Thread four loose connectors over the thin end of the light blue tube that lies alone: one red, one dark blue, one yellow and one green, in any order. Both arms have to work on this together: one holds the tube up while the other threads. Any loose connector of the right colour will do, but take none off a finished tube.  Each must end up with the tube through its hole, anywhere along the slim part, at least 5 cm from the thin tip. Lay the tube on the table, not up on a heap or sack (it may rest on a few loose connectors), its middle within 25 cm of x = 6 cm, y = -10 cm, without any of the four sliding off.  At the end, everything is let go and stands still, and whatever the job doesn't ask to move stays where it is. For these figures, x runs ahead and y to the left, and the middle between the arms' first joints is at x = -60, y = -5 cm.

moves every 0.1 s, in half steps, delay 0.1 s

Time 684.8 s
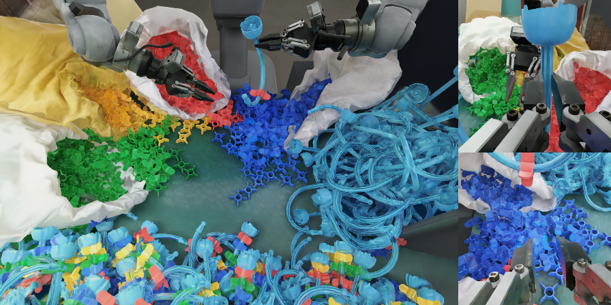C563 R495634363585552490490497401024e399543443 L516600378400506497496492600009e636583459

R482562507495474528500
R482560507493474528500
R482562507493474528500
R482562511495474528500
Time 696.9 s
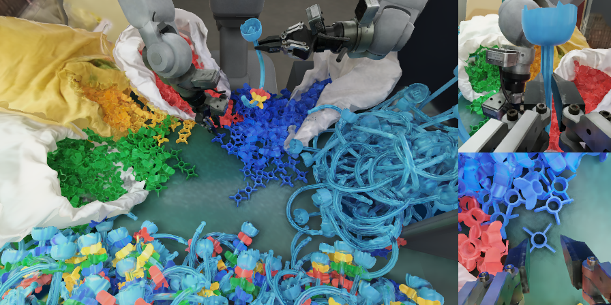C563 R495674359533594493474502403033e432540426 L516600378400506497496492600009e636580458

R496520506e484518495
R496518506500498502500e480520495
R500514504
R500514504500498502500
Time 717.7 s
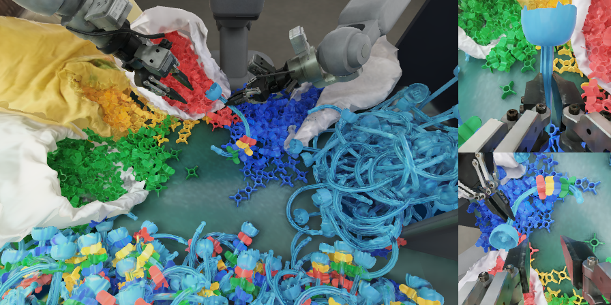C563 R481612344553585503462527411033e431530432 L496634360417556502517523596009e611573431

L478550463485506475492
L477540475489506480492
L479540471487504483492
L480552463485504477492
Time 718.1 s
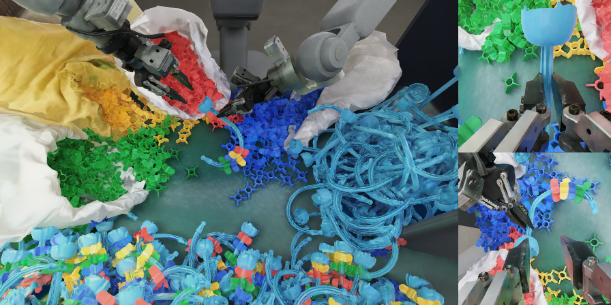C563 R481612344553585503462527411033e431530432 L492643354426567498525529592009e601571425

L477540477489506480492
L479540473487504481492
L480550461483504477492
L477542475487506481492
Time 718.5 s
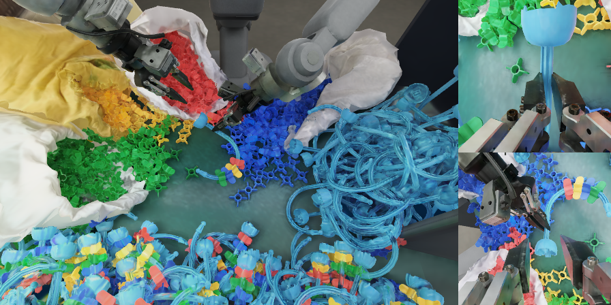C563 R481612344553585503462527411033e431530432 L486652349437578494534534588009e591570420

L479542473489506480492
L482552463485504477492
L477544475487504483492
L483550479489504484492
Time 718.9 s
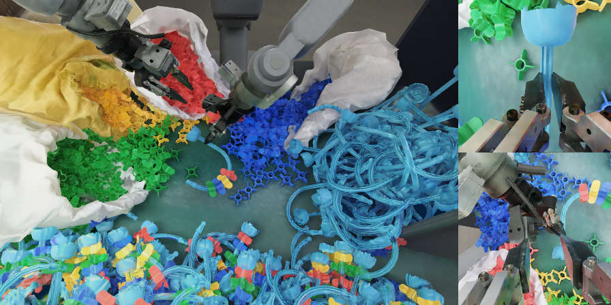C563 R481612344553585503462527411033e431530432 L480661345448585490542536583009e578571416

L491556470489504482492
L483554479491504484492
L493546486496502490492
L504538490e494538496
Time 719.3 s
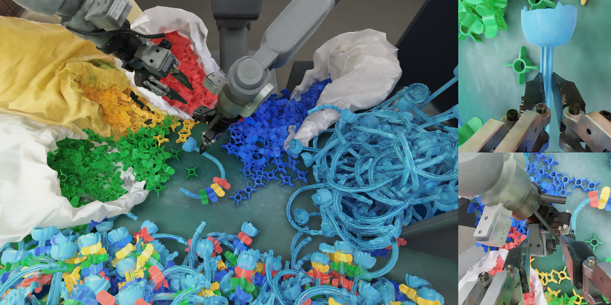C563 R481612344553585503462527411033e431530432 L477670341456589486548537580009e570574414

L506534494e504540498
L498526498
L498520498
L498514498
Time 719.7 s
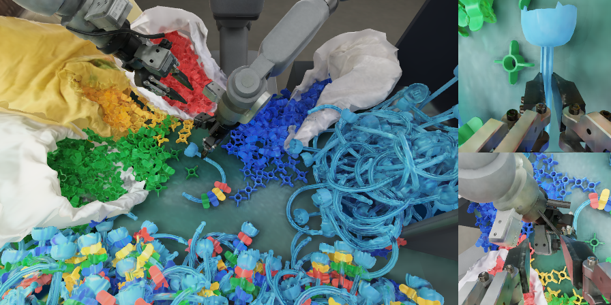C563 R481612344553585503462527411033e431530432 L478676340457589486548536580009e569579414

L500514500
L502514498
L502518498e502522500
L500516498e504524502
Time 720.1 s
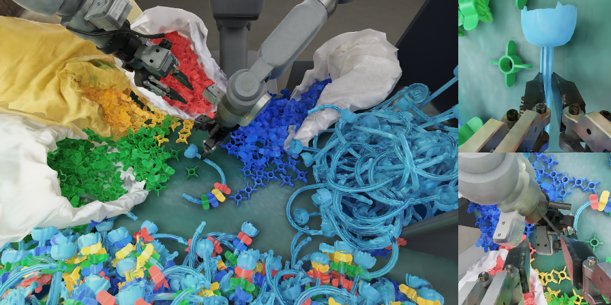C563 R481612344553585503462527411033e431530432 L478678340457589486549536579009e569581414

L498510500
hold
L504500498
hold
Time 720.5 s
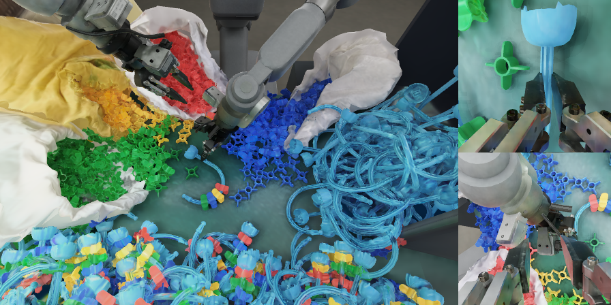C563 R481612344553585503462527411033e431530432 L478680340456589486548536580009e569584414

hold
hold
hold
L498500500498500500522
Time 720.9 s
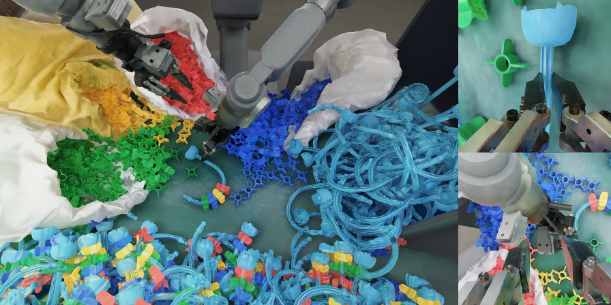C563 R481612344553585503462527411033e431530432 L478680340457589486548536580009e569584414

L500500500498500500522
L500500502500500500518
L502500498500500498506
hold
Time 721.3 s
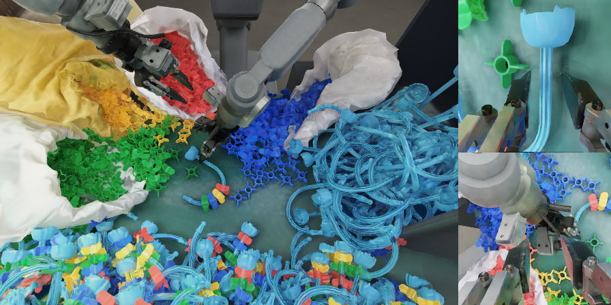C563 R481612344553585503462527411033e431530432 L478680340457589486548536580029e569584414

hold
hold
L514472505
L527442511
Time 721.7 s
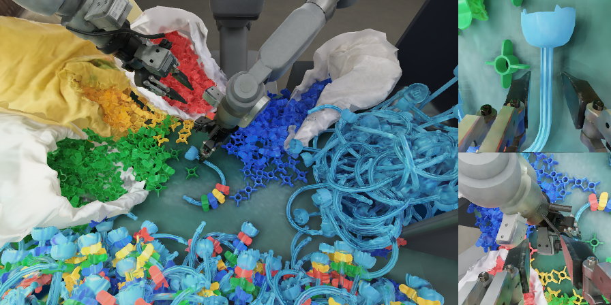C563 R481612344553585503462527411033e431530432 L478679341457589485548536580030e570583414

L537420516
L535418524
L539418532
L546414536
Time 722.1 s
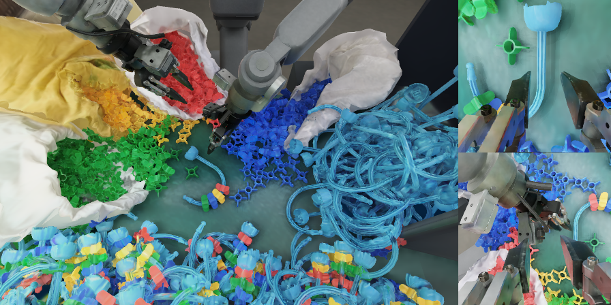C563 R481612344553585503462527411033e431530432 L488663344458589485548536580030e582572417

L548412536e573456529
L548412538e570458533
L525446525
L503478512
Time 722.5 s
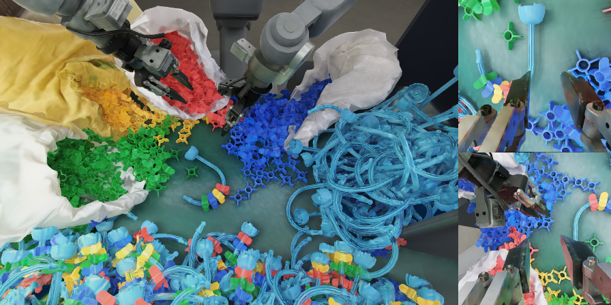C563 R481612344553585503462527411033e431530432 L498647349457589484548537580030e593565422

L494502508
L496502504
L496502504
L498502504
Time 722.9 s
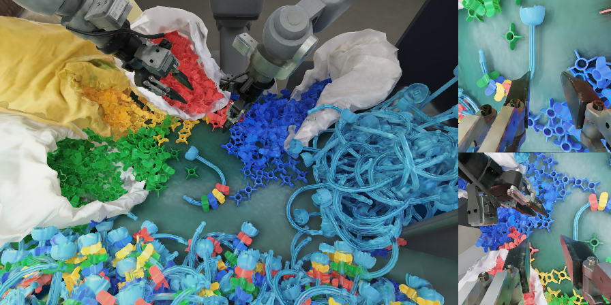C563 R481612344553585503462527411033e431530432 L497647350457589485548537579030e594564422

hold
hold
hold
hold
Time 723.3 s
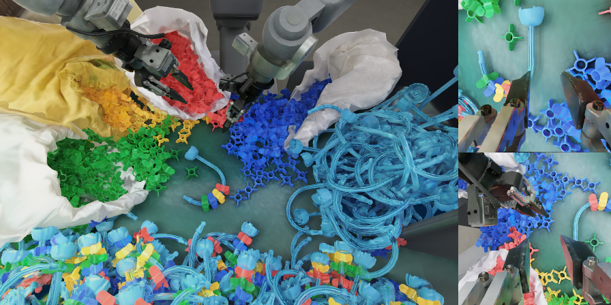C563 R481612344553585503462527411033e431530432 L497648350457589485548536580030e594564422

hold
hold
hold
hold
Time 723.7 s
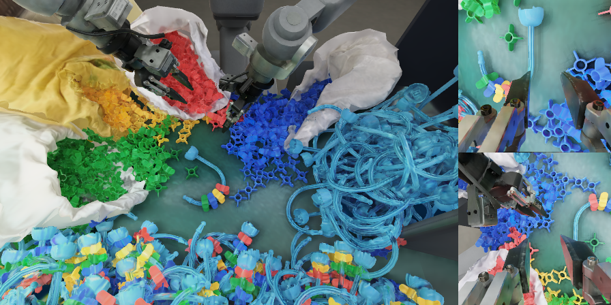C563 R481612344553585503462527411033e431530432 L497648350457589485549536579030e594564422

hold
hold
hold
hold
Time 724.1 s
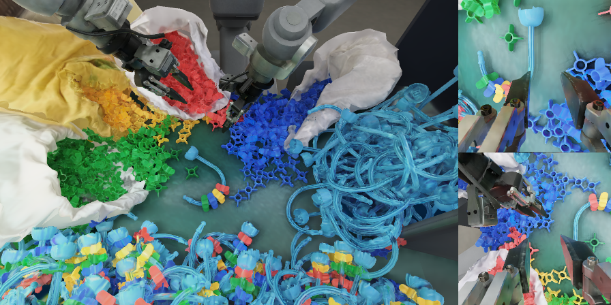C563 R481612344553585503462527411033e431530432 L497648350457589485549536579030e594564422

done
